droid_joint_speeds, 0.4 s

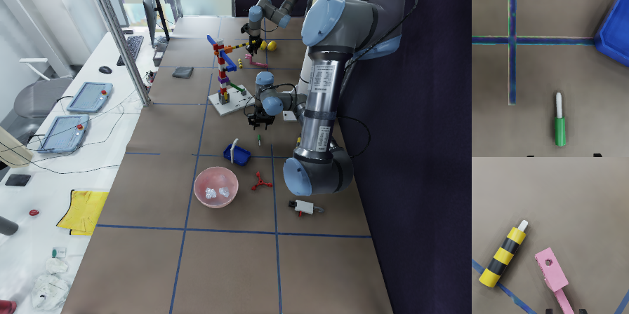R joints 30 -94 126 -95 105 114, 304 -430 98, -1 -24 -97, -76 -63 17, 28. L joints -21 -99 -121 -94 -104 -167, 275 262 85, 0 0 -100, 100 4 0, 57. Camera 360 1117 1016, 3 -58 -82, -100 -4 -2

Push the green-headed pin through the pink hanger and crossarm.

[0.03, -0.14, -0.03, 0.34, 0.09, -0.25, 0.68, 0.00, 0.00, 0.00, 0.00, 0.00, 0.00, 0.35]
